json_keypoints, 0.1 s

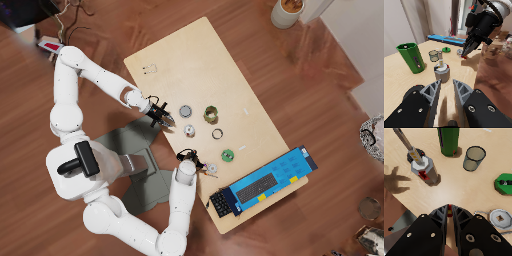R 408 -130 75, 33 32 -89, 66 -75 -3, 9. L 380 69 116, 50 -71 -49, -82 -57 0, 23. Camera 388 -162 1407, 6 12 -99, 90 -43 0
{"right": {"points": [369.2, -167.9, 181.5, 398.8, -119.2, 75.0, 417.7, -140.9, 74.2]}, "left": {"points": [320.2, 154.6, 175.2, 362.1, 56.7, 115.9, 397.1, 81.0, 115.9]}}

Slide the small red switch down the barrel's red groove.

{"right": {"points": [357.7, -166.4, 177.0, 400.0, -108.9, 80.1, 413.5, -123.7, 79.2]}, "left": {"points": [320.4, 154.7, 175.2, 361.8, 56.4, 116.0, 397.6, 81.3, 115.9]}}
